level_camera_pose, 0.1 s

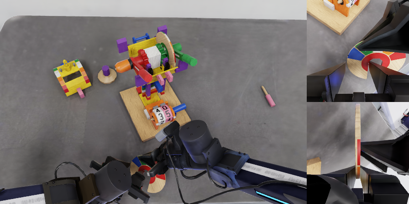R -14 600 182, -82 55 16, -51 -57 -64, 5. L -36 627 158, 45 76 47, 84 -17 -52, 42. Camera 700, 2 86 51, 100 -2 0
R497650296418555516449443436005 L491657290545576547584483448042

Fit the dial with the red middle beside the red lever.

R497650296418555516448443436000 L491657289545576547584483448059
